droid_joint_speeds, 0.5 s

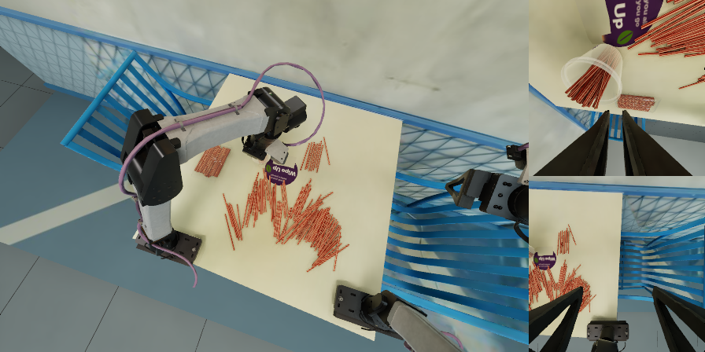R joints -12 75 91 -80 -5 -11, 275 -356 317, 46 -1 -89, 0 -100 1, 90. L joints -36 117 98 -74 -22 58, 345 140 137, 19 32 -93, -98 10 -16, 15. Camera 40 12 699, 36 11 -93, 29 -96 0

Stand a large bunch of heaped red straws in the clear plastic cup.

[0.00, 0.00, 0.00, 0.00, 0.00, 0.00, 0.00, -0.08, -0.14, -0.28, 0.15, 0.13, -0.75, 0.11]
